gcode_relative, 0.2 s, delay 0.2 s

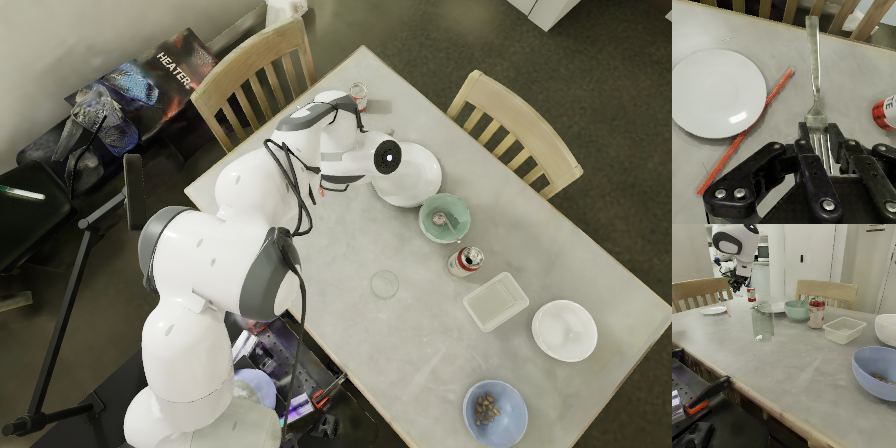R 614 341 111, 12 61 -78, 98 7 20, 23. Camera 259 -50 1107, 19 20 -96, 73 -69 -1

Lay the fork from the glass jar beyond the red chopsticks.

G91 G1 X0.6 Y2.3 Z-12.1 A0.7 B1.4 C-2.4 S0.2
